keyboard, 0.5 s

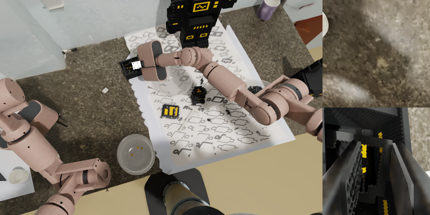R -124 781 440, -64 70 31, -20 -54 82, 19. L -385 711 118, 2 100 0, 56 -1 83, 82. Camera 833, 0 96 30, 100 0 0

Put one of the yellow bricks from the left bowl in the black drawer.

R> a2 r22 x1
